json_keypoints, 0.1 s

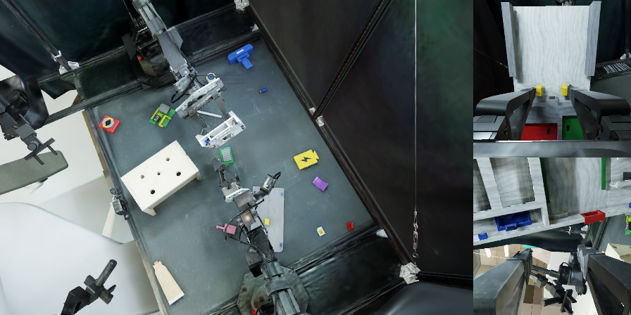R 19 -65 247, -1 100 3, 17 3 -99, 37. L 68 18 263, 11 -99 -4, -96 -9 -28, 42. Camera -40 -298 1037, 13 27 -95, 90 -44 0
{"right": {"points": [20.6, -184.8, 242.8, 14.5, -65.8, 274.9, 24.1, -63.9, 218.3]}, "left": {"points": [55.3, 137.7, 267.9, 38.4, 15.6, 254.5, 97.6, 21.3, 272.0]}}

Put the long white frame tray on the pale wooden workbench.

{"right": {"points": [21.8, -182.1, 245.1, 15.6, -63.5, 278.0, 25.1, -61.0, 222.8]}, "left": {"points": [42.5, 143.5, 257.2, 39.2, 23.2, 259.2, 58.6, 24.4, 264.1]}}
